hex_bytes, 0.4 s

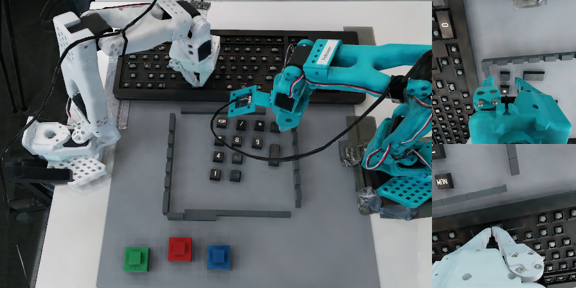R -53 557 381, 0 100 0, -97 0 23, 0. L 99 538 296, 1 100 2, -11 2 -99, 30. Camera 582, -1 91 42, 100 1 0

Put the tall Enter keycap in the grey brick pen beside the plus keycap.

800800800800800800FFFA2E67777680D7F577A9D4
